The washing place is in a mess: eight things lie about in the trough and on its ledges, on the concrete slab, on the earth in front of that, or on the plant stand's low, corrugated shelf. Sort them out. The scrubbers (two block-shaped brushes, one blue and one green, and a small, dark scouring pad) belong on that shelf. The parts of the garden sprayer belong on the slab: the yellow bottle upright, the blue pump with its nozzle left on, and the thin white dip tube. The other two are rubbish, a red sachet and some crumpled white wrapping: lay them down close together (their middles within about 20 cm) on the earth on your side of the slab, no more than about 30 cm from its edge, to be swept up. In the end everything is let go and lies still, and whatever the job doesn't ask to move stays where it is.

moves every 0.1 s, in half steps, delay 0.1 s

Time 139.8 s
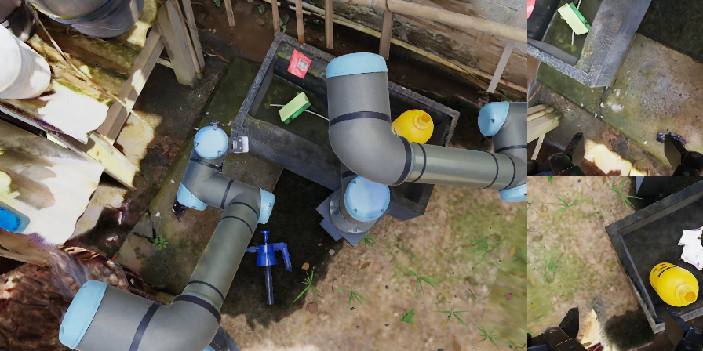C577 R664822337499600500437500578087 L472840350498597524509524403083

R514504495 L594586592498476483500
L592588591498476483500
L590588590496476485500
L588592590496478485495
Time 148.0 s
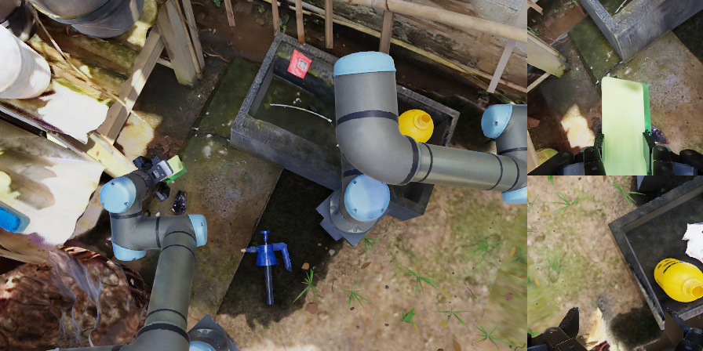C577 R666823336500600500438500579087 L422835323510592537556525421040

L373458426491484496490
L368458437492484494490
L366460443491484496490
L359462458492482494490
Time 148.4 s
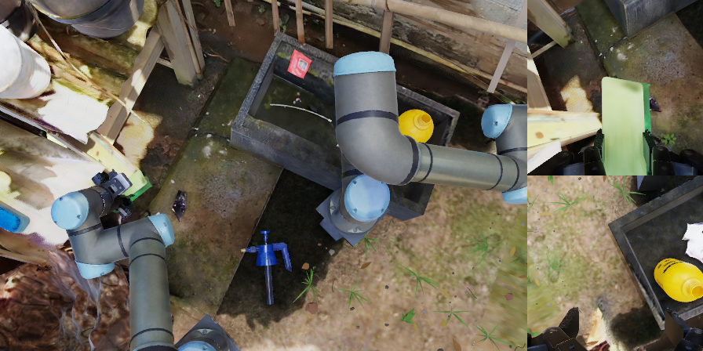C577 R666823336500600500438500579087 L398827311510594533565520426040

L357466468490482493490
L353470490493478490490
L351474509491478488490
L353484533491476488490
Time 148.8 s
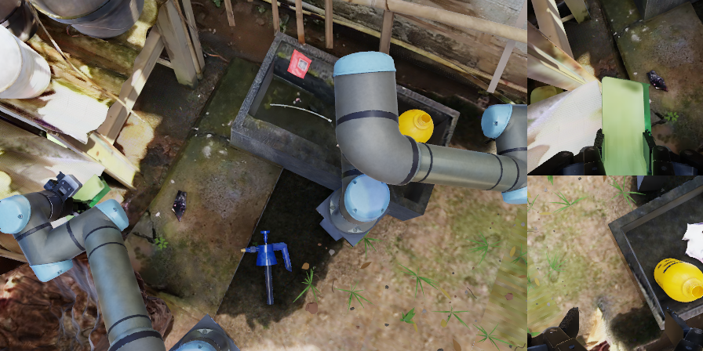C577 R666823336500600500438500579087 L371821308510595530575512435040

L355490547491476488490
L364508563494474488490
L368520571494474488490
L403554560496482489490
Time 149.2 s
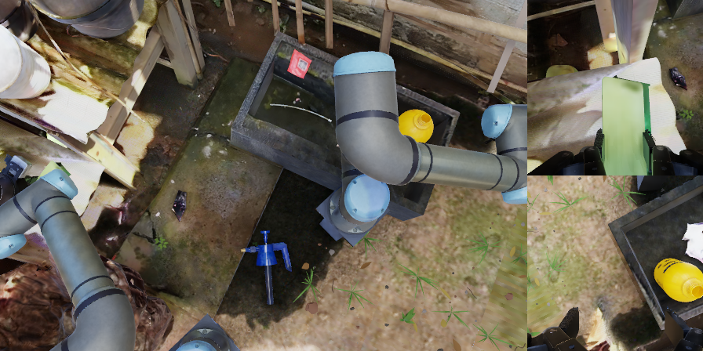C577 R666823336500600500438500579087 L345820318513595527585504447040

L433576543496488492490
L474576518498494496490
L488556509
L501538498
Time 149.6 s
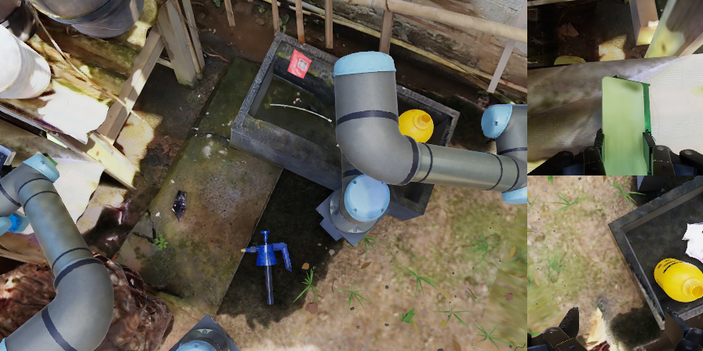C577 R666823336500600500438500579087 L337831324514595527588501452040

L501534498
L500520500
L500512500
L500506500
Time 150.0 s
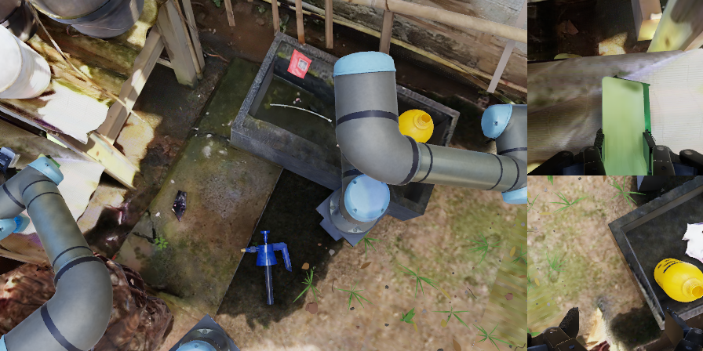C577 R666823336500600500438500579087 L337835324514595527588501452040

L500504500
L500504500
L500504500
L500504500
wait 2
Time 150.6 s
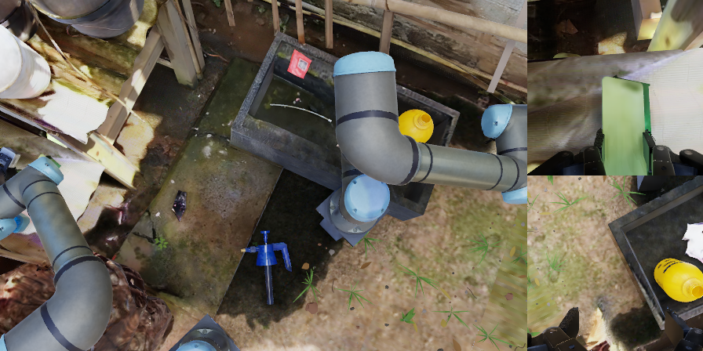C577 R666823336500600500438500579087 L337836324514595526588500452040

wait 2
L500500500500500500530
L500500500500500500530
L500500500500500500530
L500500500500500500522
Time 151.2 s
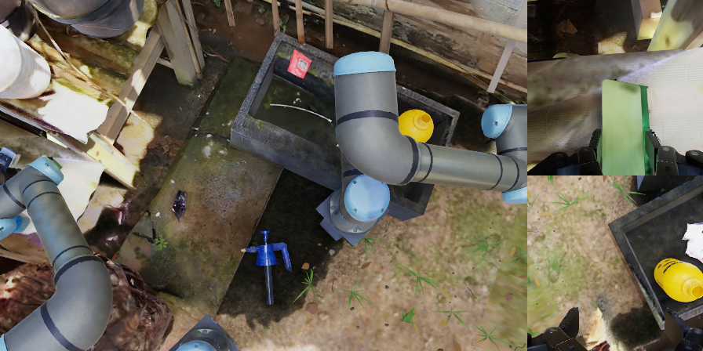C577 R666823336500600500438500579087 L337836324514595526588500452060

L500500500500500500510
hold
hold
L498482499
L496464495
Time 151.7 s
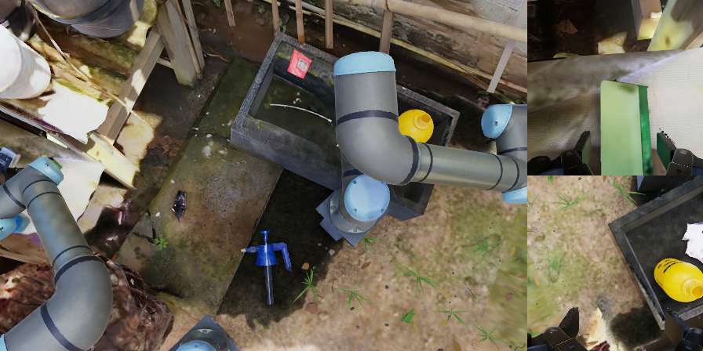C577 R666823336500600500438500579087 L337835324514595526588500452070

L501424486
L505394476
L555420453498498506500
L599468434496496512500
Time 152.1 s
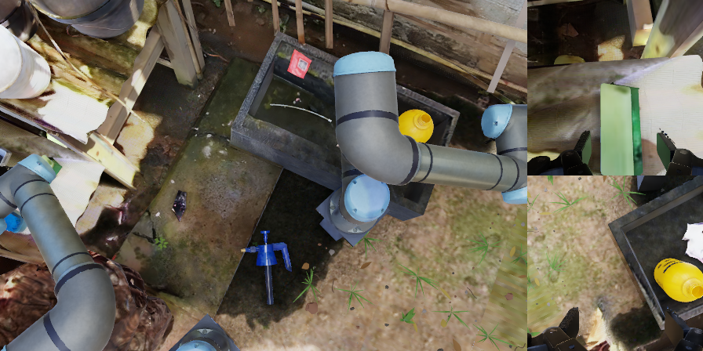C577 R666823336500600500438500579087 L339821320514596526588500452070

L635520428492496514500
L634534437492494514500
L637550452488494513500
L638554458488492513500
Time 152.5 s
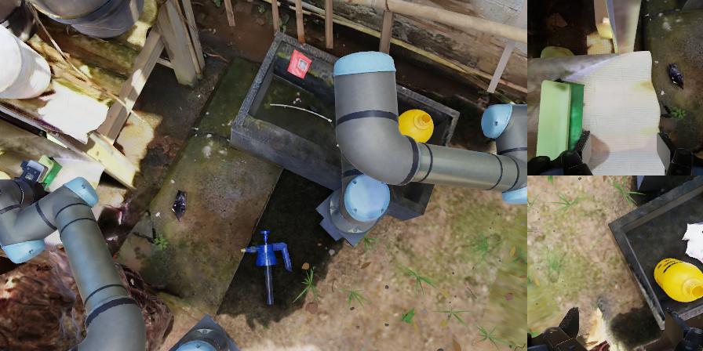C577 R666823336500600500438500579087 L364827308504598521589506455070

L638562475485490514500
L636568484483488512500
L628582503482486511500
L620592509483484510500
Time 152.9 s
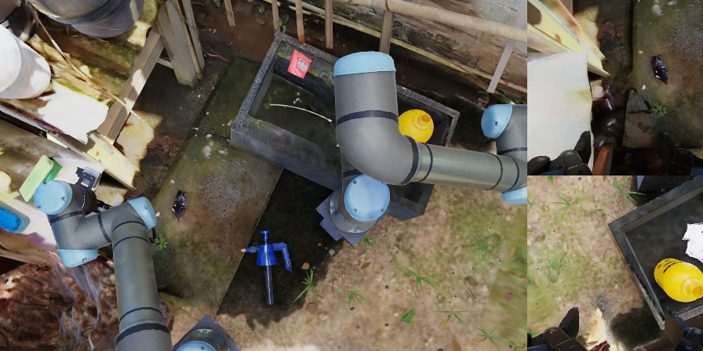C577 R666823336500600500438500579087 L389839304495599510592508461070

L603610522484482508500
L593620526482482507500
L577632534484482505505
L571636535485482504505
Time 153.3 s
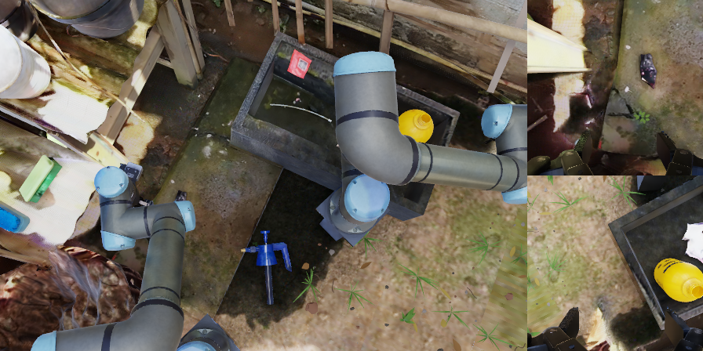C577 R666823336500600500438500579087 L407861309490599498595509471070

L560640537489482502505
L556642539489482502500
L549644539492482501500
L547646540492482501500
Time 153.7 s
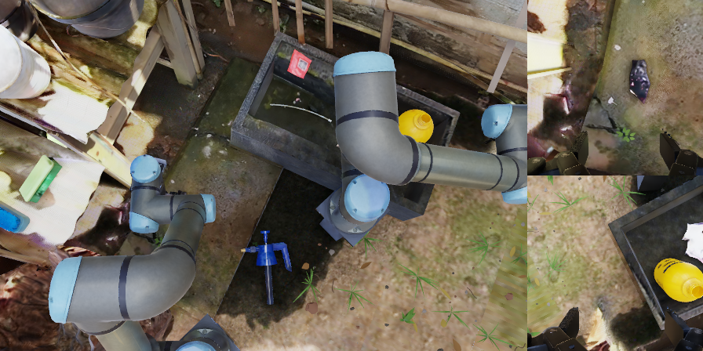C577 R666823336500600500438500579087 L417887317489599490598509481075

L543636537492482501500
L539626534492484501500
L529592524494488501500
L520566517496492499500
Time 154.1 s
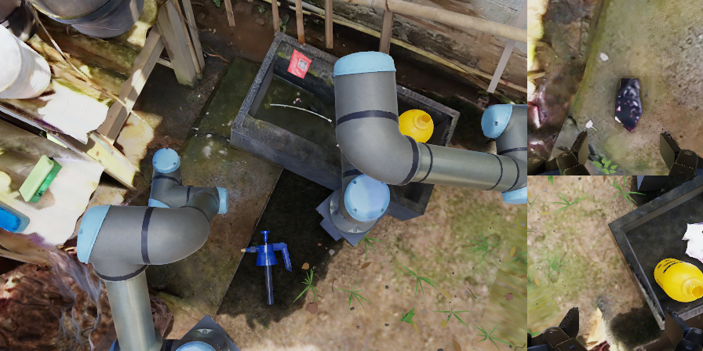C577 R666823336500600500438500579087 L424910323490598484599509491075

L510530507
L503512502
hold
hold
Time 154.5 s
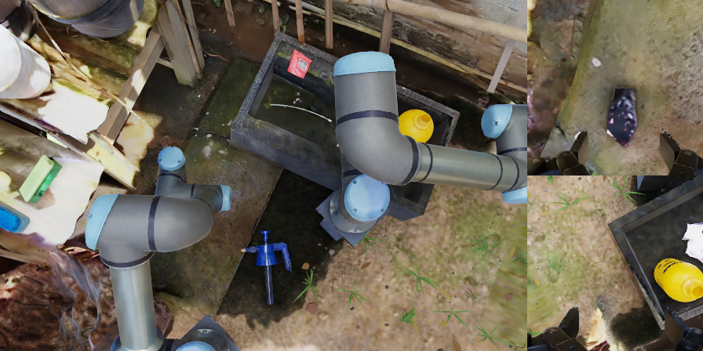C577 R666823336500600500438500579087 L425914324490598483599508493075

hold
L501512496
L500526493
L497558488
L495580484
L492584484
L492572487
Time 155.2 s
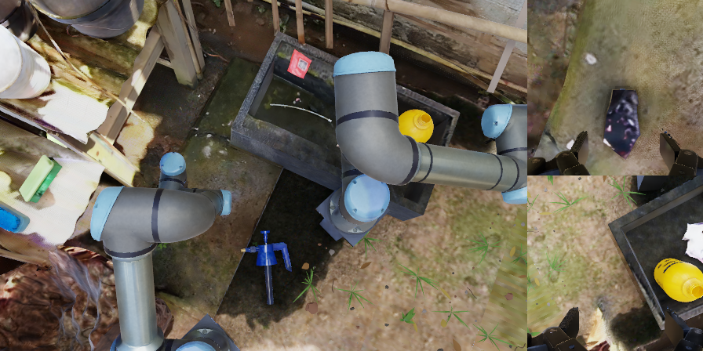C577 R666823336500600500438500579087 L425926321491598483599508493075

L493548492
L496532495
L498514499502500501460
L498506499502500501460
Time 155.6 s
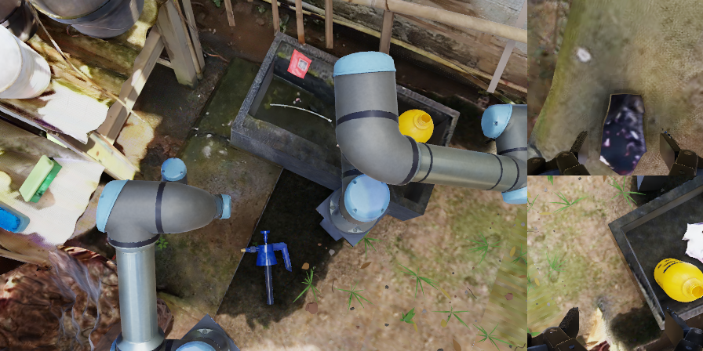C577 R666823336500600500438500579087 L424933320491598483599508493074

L498500499502500501460
L498498499500500500460
L500498500500500500460
L500498500500500500460
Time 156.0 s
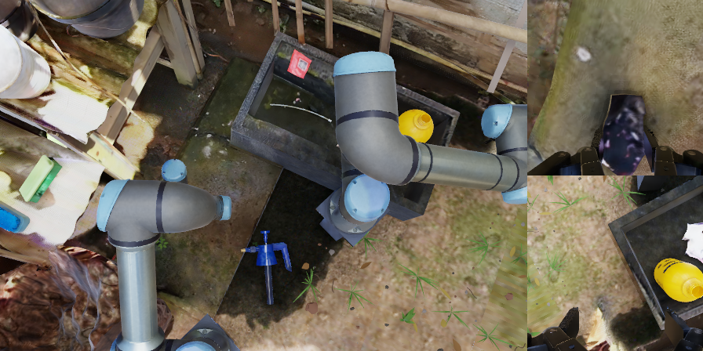C577 R666823336500600500438500579087 L424933320490598483599509493044

L500498503500500500460
hold
L500488503
L500476503
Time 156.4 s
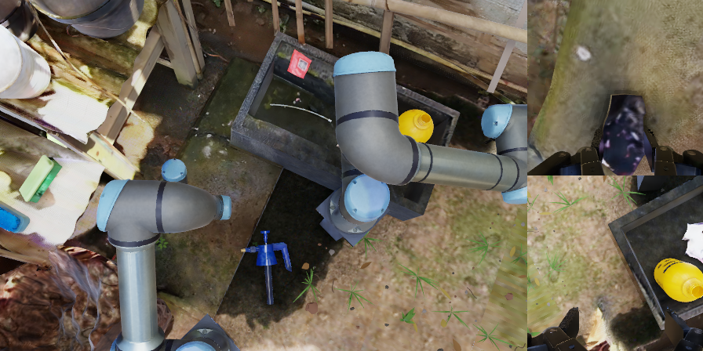C577 R666823336500600500438500579087 L424933320490598483599509493044

L500440500
L500416500
L489378494502506501490
L480360487503512500490
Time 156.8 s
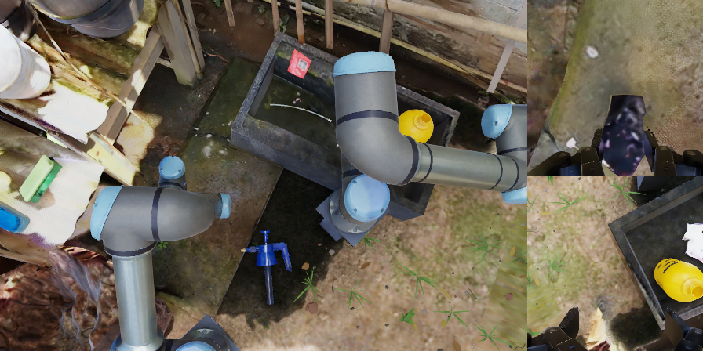C577 R666823336500600500438500579087 L424919320490598483599509492044

L462348474503522500490
L452352467503528500490
L443354463503534502490
L443354463503534502490
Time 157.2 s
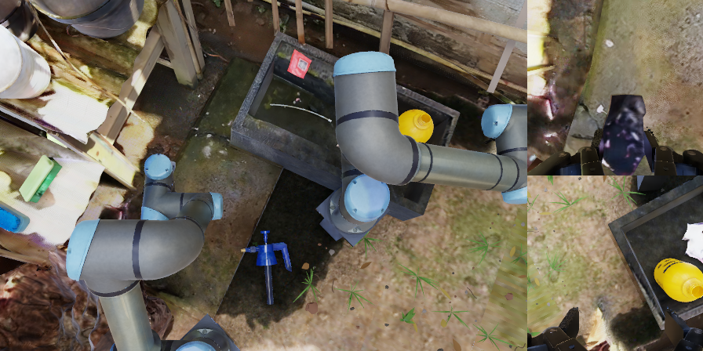C577 R666823336500600500438500579087 L416892314488598487597509476044

L441356462503534502490
L441356462503534502490
L440356463503536502490
L440356463503536502490
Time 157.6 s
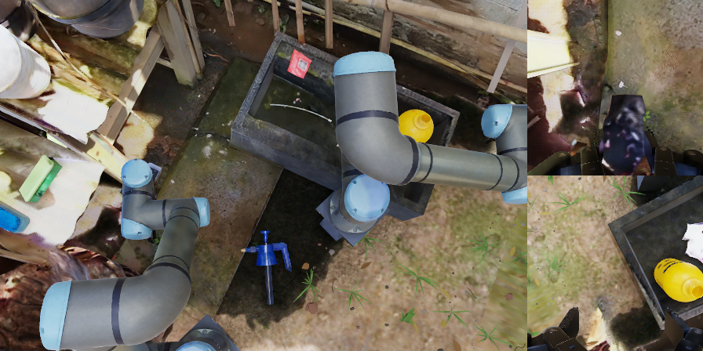C577 R666823336500600500438500579087 L405865307484598492589511455044

L435358464503536502490
L429360468503536502490
L413370473503534502490
L401380476500532503490
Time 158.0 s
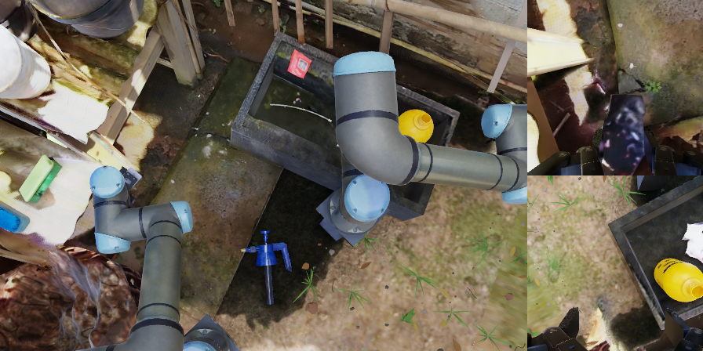C577 R666823336500600500438500579087 L392840301482598497576513436044

L378404484497524500490
L364420492494518498490
L352450502491508496490
L350468511488504493490
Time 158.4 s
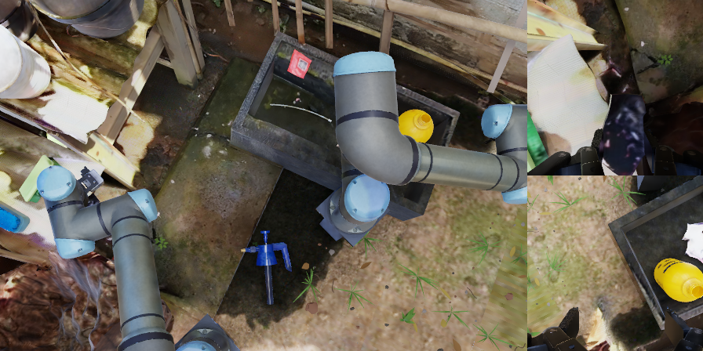C577 R666823336500600500438500579087 L368824299482598497568510427044

L383524513489500494490
L420566510492498497490
L469578505
L486558502
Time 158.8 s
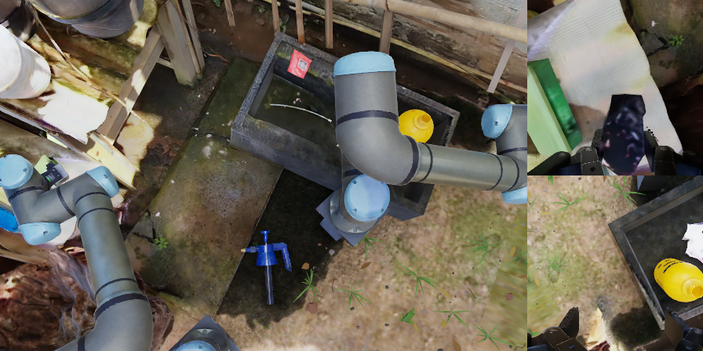C577 R666823336500600500438500579087 L352832301484598491568505427044

L500536500
L498530499
L498516499
L500508500
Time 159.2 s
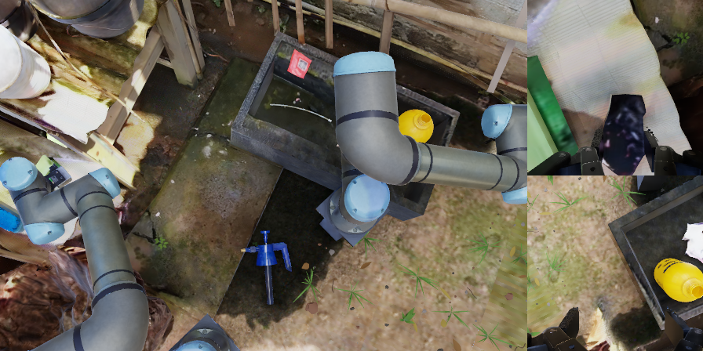C577 R666823336500600500438500579087 L352837301484598491568505427044

hold
hold
L500502497498500499520
L500502497498500499520
